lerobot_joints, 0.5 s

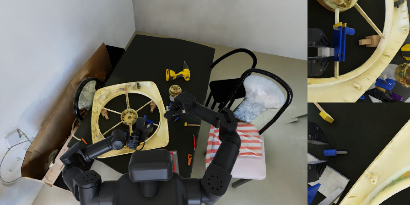R joints -85 -40 99 -81 11 4 77, 560 -213 36, 12 -14 -98, 75 66 0, 35. L joints -47 44 -65 -123 95 34 63, 464 11 69, 66 -27 -70, -37 -93 0, 18. Camera -105 -22 1185, 57 -1 -82, -4 -100 -2
{"right_j1.pos": -85.0, "right_j2.pos": -39.8, "right_j3.pos": 99.2, "right_j4.pos": -80.6, "right_j5.pos": 11.1, "right_j6.pos": 4.5, "right_j7.pos": 77.4, "right_grip.pos": 32, "left_j1.pos": -46.9, "left_j2.pos": 43.9, "left_j3.pos": -65.1, "left_j4.pos": -123.2, "left_j5.pos": 94.7, "left_j6.pos": 34.2, "left_j7.pos": 62.6, "left_grip.pos": 17}

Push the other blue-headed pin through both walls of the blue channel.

{"right_j1.pos": -83.8, "right_j2.pos": -38.9, "right_j3.pos": 99.7, "right_j4.pos": -78.5, "right_j5.pos": 11.6, "right_j6.pos": 3.5, "right_j7.pos": 75.8, "right_grip.pos": 33, "left_j1.pos": -46.9, "left_j2.pos": 43.9, "left_j3.pos": -65.1, "left_j4.pos": -123.2, "left_j5.pos": 94.7, "left_j6.pos": 34.2, "left_j7.pos": 62.6, "left_grip.pos": 0}
